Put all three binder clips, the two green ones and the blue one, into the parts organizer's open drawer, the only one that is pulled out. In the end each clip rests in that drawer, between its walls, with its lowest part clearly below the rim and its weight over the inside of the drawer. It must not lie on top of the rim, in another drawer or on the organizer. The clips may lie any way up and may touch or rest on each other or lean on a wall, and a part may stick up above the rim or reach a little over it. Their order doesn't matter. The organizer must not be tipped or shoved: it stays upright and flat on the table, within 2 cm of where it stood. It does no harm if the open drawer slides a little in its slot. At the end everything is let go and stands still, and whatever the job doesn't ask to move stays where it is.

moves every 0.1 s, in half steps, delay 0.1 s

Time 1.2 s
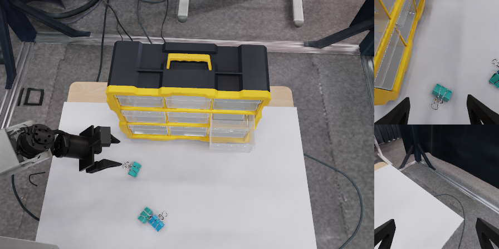C566 R552682246569537562566500425089e428671146 L451704317570571508510502400061e320653258

L488532495503530521495
L488530498506530521492
L487530500506530521495
L489530501507528519492
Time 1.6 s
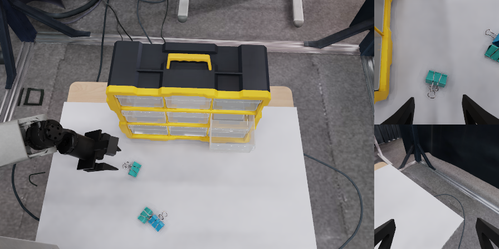C566 R552682246569537562566500425089e428671146 L449712315559581495487503401051e318649276

L490530502509526518495
L496516505505516510500
L502512507503510505500
L504514508505508504500
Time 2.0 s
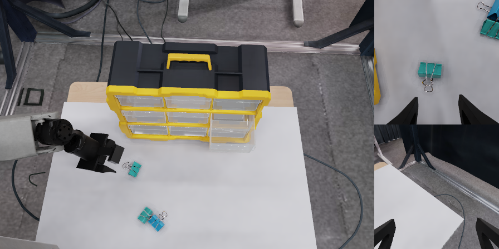C566 R552682246569537562566500425089e428671146 L447718314549587490472505404044e319646289

L504518501502508504500
L505512504
L506508508
L507510504
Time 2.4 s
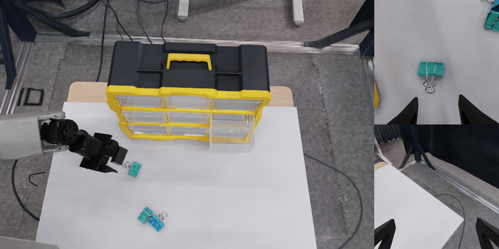C566 R552682246569537562566500425089e428671146 L448721315546588489468505405044e321647292

L508512499
L509510502
L506502502
L504498498
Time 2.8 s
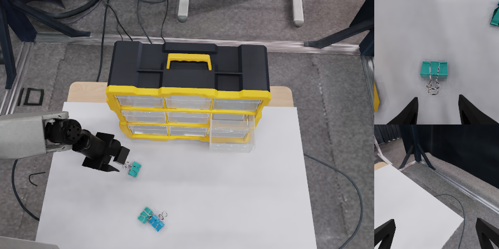C566 R552682246569537562566500425089e428671146 L449723316546588490468506406044e323648293

L503498497
L503498497
L503498497
L501498496
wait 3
L508510496502500501500
L515520492
L518524494
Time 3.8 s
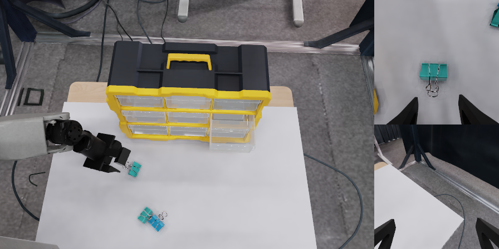C566 R552682246569537562566500425089e428671146 L450724315546588489467506406044e323649293

L516524509
L515524516
L517522514
L512516508501500498495
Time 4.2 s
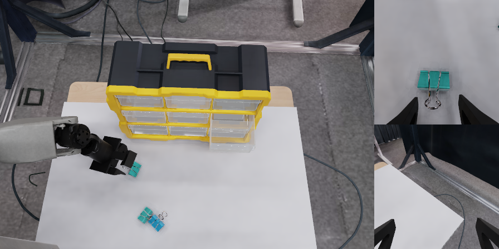C566 R552682246569537562566500425089e428671146 L452729315545589489467505406044e327652292

L506510505501500498495
L502504504502500501460
L500502503502500501461
L500500503502500501477
